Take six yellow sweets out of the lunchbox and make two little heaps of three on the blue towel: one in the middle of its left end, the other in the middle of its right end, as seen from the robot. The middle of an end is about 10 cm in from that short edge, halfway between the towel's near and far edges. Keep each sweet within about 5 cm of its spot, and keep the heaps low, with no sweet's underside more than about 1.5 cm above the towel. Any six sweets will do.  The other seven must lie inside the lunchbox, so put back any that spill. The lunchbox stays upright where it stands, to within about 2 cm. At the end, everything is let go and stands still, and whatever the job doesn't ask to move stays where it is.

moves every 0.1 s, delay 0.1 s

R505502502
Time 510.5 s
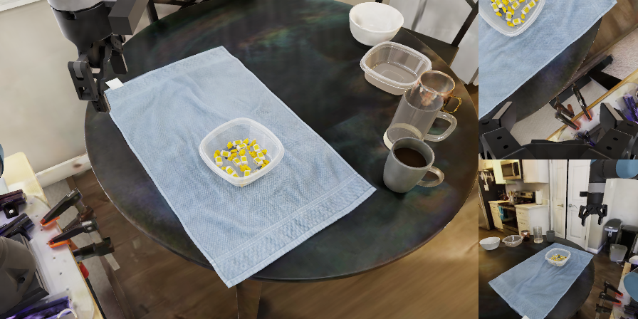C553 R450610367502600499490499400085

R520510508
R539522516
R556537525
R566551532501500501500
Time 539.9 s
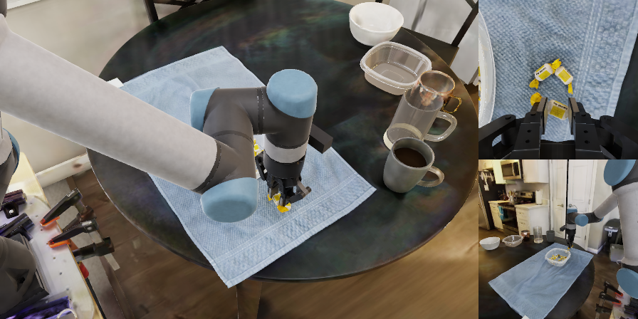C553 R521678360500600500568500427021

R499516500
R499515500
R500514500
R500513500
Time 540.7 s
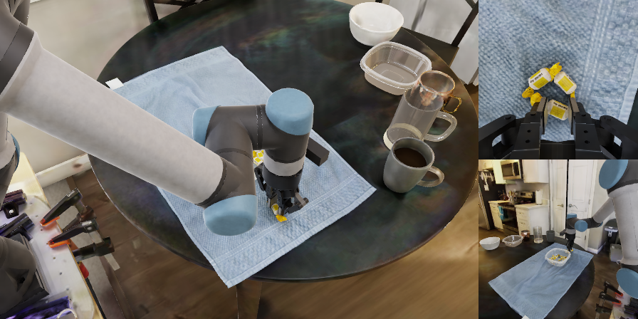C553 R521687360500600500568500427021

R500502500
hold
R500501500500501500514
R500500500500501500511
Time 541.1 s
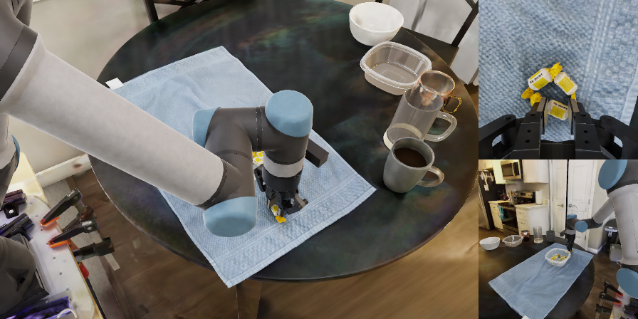C553 R521687360500600500568500427021

R500500500500501500511
R499500500500500500508
R500490500
R500480500
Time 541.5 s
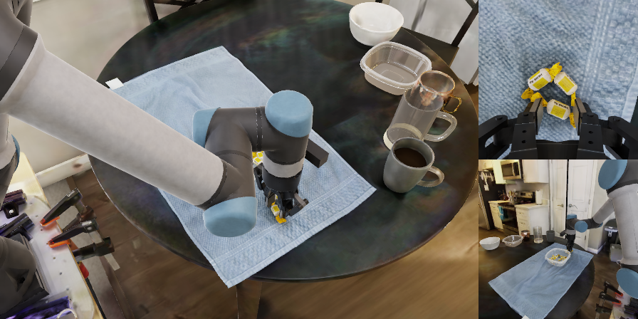C553 R521687360500600500568500427032

R497465504500493500500
R493457509500487500500
R489457515500485499500
R487463518500488499500
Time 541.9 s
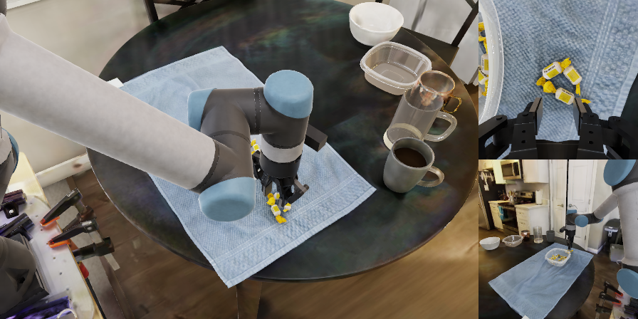C553 R518674363499600500576501435033

R492479512500493499500
R497490505500497500500
R501497500
R501497500
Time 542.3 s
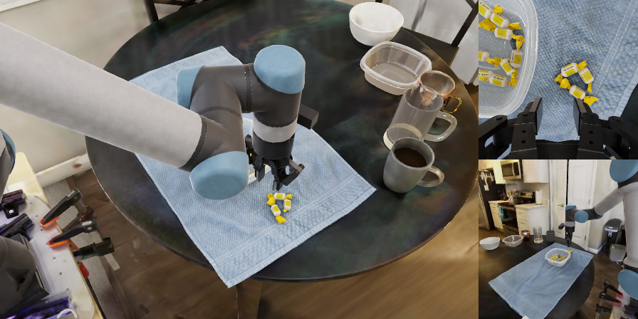C553 R516670366499600500580501440033

R501497500
R501497500
R501498500
hold
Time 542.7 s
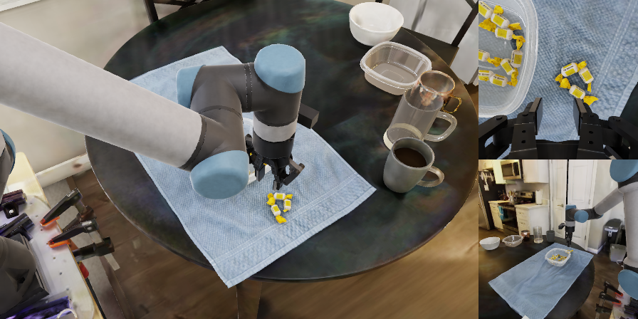C553 R516669366499600500580501440033

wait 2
R482503525500490499500
R445510568500471499500
R427513583500463500500
R450508553500475500500
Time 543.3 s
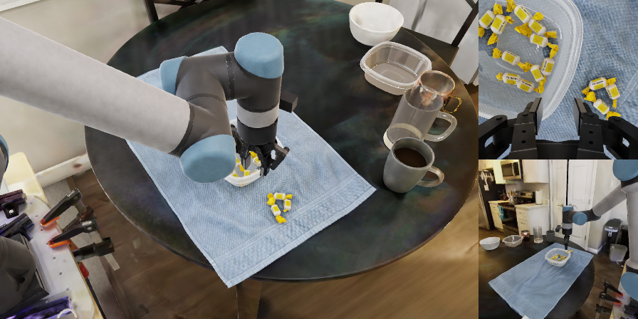C553 R500672384500600500593500464033

R484502515500492500500
hold
hold
hold
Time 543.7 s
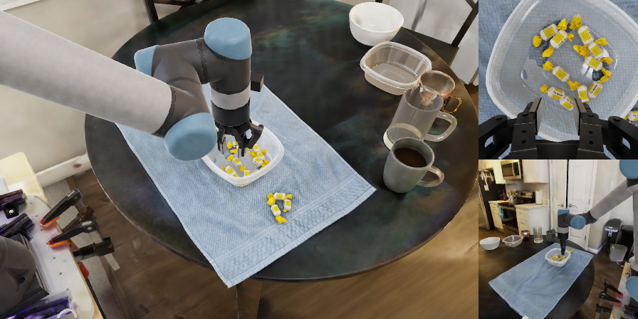C553 R497672388500600500596500471033

hold
R499507500
R499513500
R499517500
R499517499
R499518499
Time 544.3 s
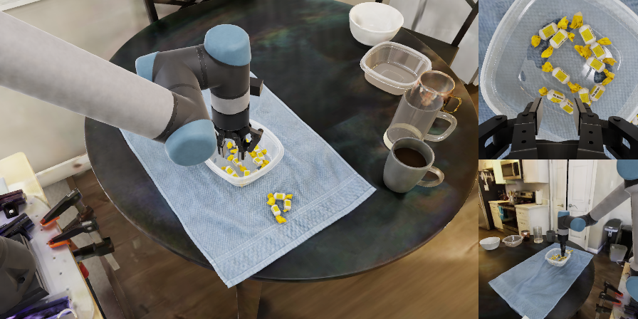C553 R497676388501600500596499471033

R498519500
R498519500
R498519500
R499517499
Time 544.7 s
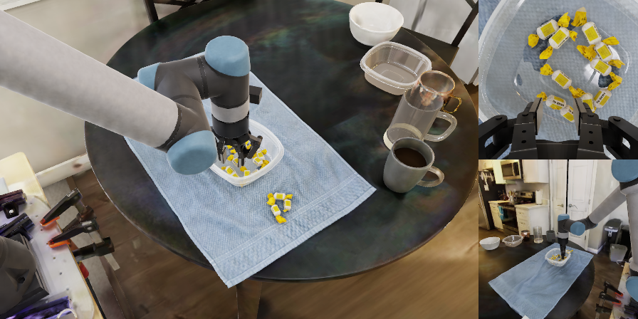C553 R497683388501600500596499471033

R499515499
R499512499
R498511499
R498509499
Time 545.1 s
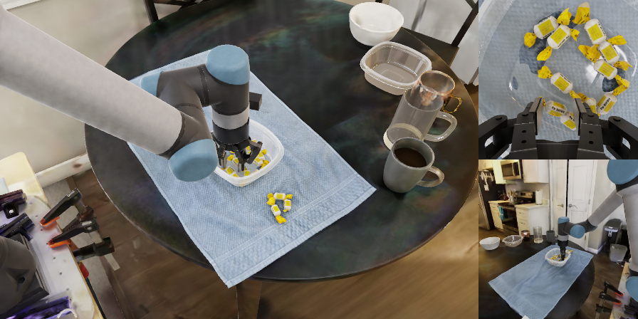C553 R497686388501600500596499471033

R498508499
R499506500
R499505500
R499504500
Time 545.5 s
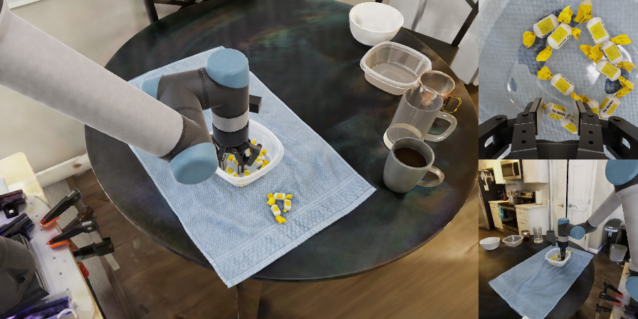C553 R496687388501600500596500471033

R499504499
R499503499
R499502500
R499502500500500501467
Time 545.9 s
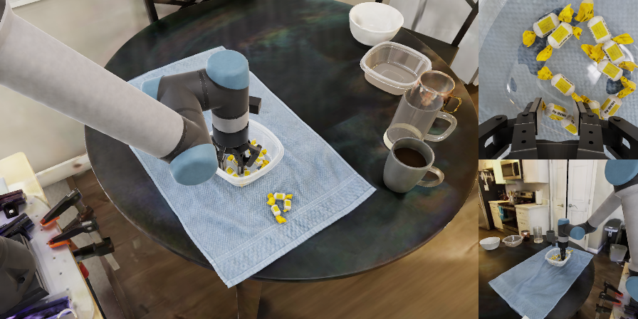C553 R496688387500600500596500471033

R500501500500500500467
R500501500500500500467
R500500500500500500479
R500489500500500500479
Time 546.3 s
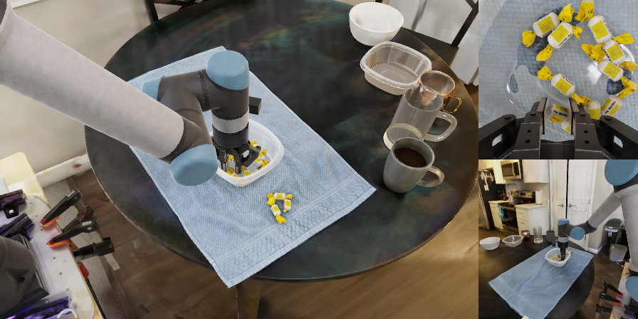C553 R496688387500600500596500471021

R500477500500500500479
R499460504500494500490
R498452507500488500490
R494453515500489499490
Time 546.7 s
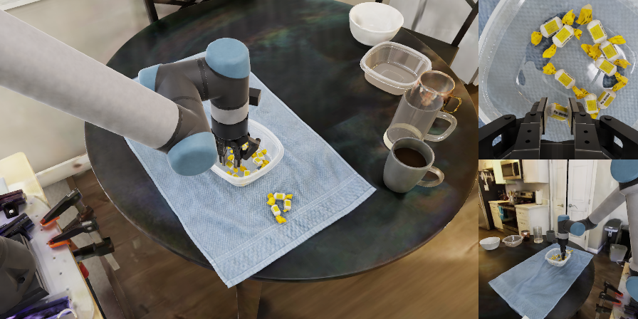C553 R495677388499600500597501477021

R491460521500495499490
R493477516
R498488507
R501498500
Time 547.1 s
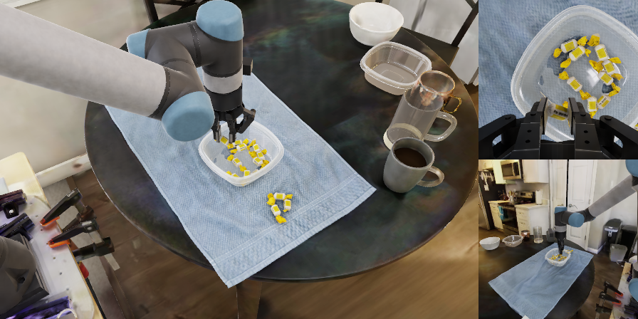C553 R493668393500600500598500482021

R501498501
R501498501
R501498501
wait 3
R499500510
R495503538500497500490
R486509577500495500490
R471515612500493500490
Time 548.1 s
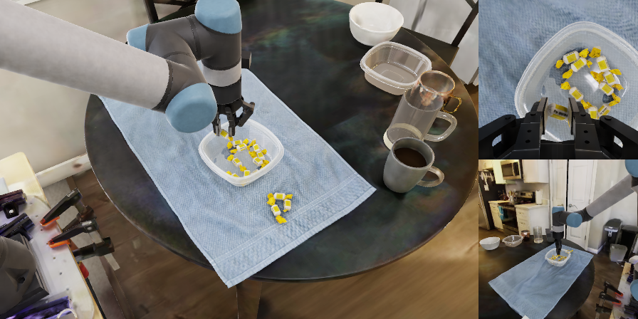C553 R491668406500600500599500485021

R452521632500493500490
R434525635500492501490
R423527623500492501490
R426525598500493501490
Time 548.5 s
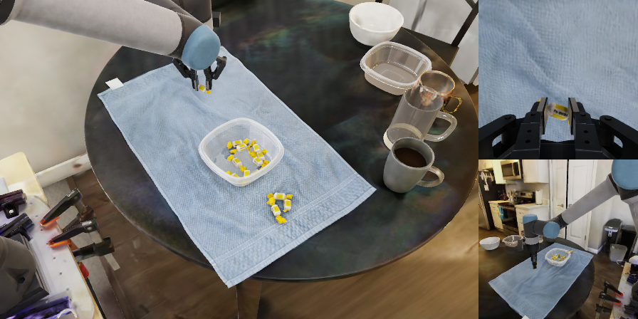C553 R469675453500600500600500494021

R446518562499496500490
R474510527
R493505506
R500503499
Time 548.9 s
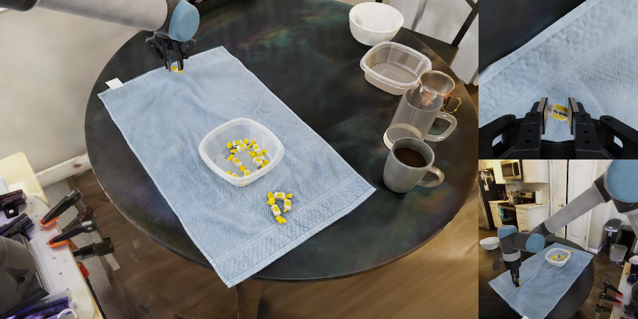C553 R456679469501600500600499498021

R500503499
R500502499
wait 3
R500504500
R500508500
R500510500
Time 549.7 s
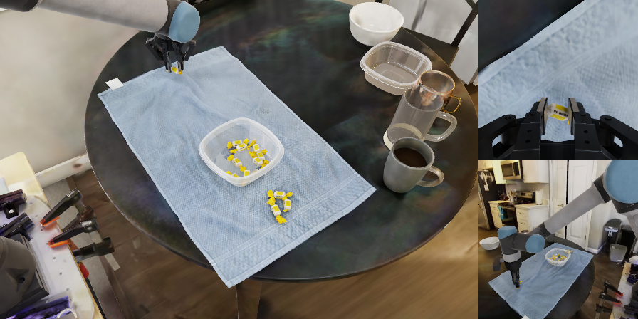C553 R456681469500600500600500498021

R500510499
R500511499
R499513499
R499512499
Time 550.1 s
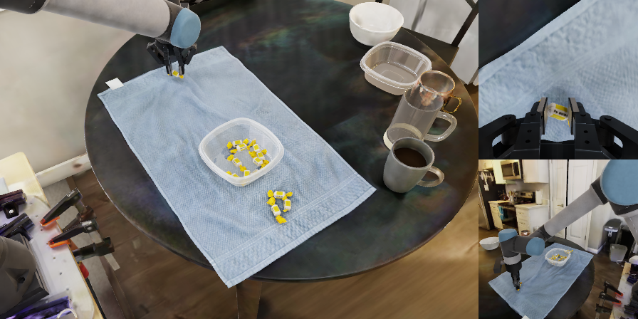C553 R456685469500600500600500498021

R499510499
R499506499
R499505499
R499503499
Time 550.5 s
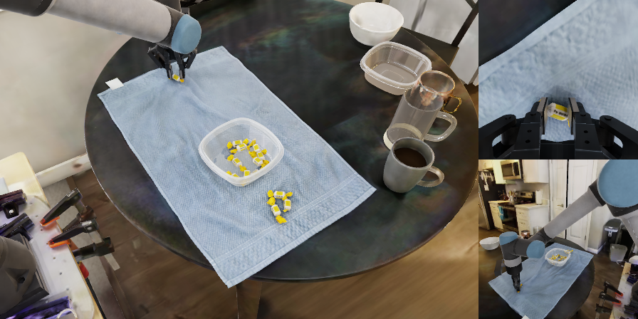C553 R456687469500600500600500498021

R499502500
R499501500500500500514
R499501499500500500508
R500500500500500500508
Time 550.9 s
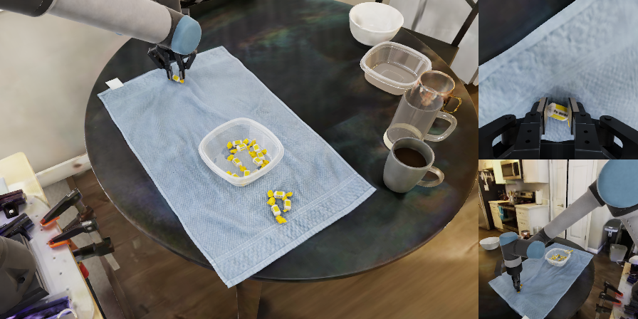C553 R456687469500600500600500498024

hold
R500489501
R500480500
R504465495501495500500
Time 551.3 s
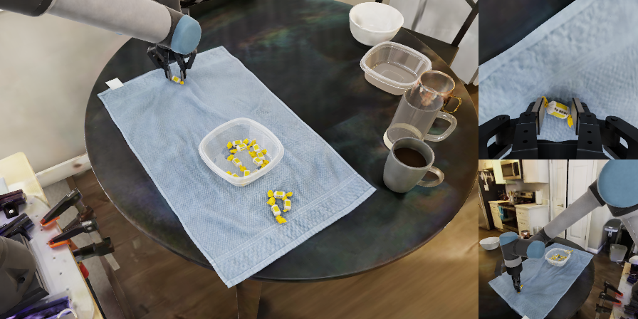C553 R456685468500600499600500498029

R508457491501491500500
R512457485501491500500
R513464483500495500500
R510478488
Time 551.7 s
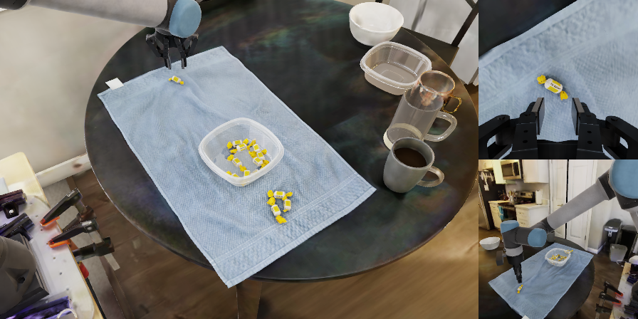C553 R459672464499600500600501507029

R505489495
R501496500
R501496500
R501496500
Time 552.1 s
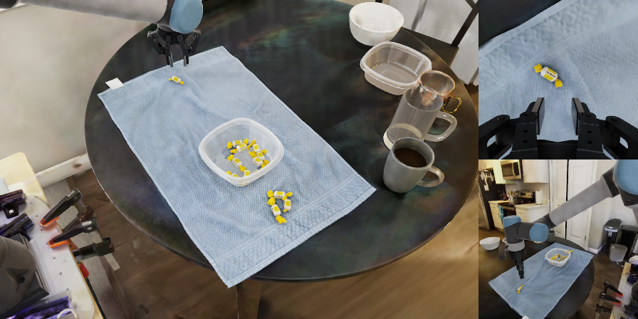C553 R460670462499600500600501508029

R501497500
hold
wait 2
R507500495
R524501479500498500500
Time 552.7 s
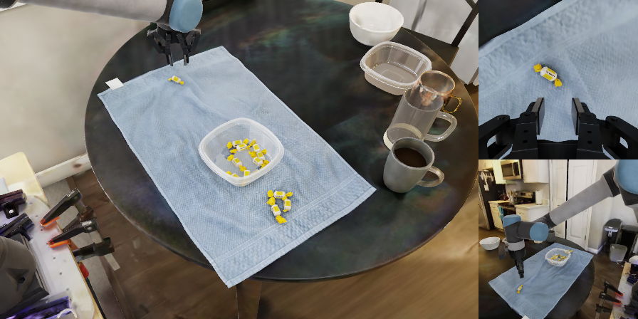C553 R461669462500600500600500508029

R546503455500496500500
R563504432500493500500
R569505415500492500500
R567506406500492500500
